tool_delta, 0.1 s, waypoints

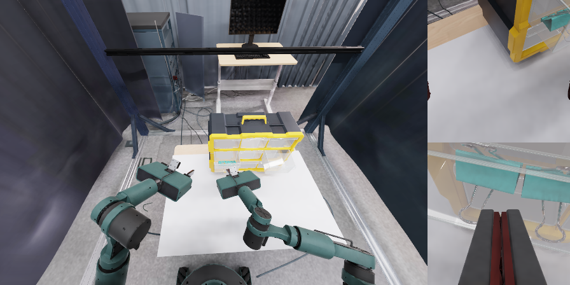R 66 600 314, -23 58 78, 96 -1 29, 0. L -115 488 268, 35 64 68, 89 0 -46, 62. Base. Camera 754, 0 78 63, 100 0 0

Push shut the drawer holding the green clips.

R512506517501497501500 L500500500500500500499 B500500500
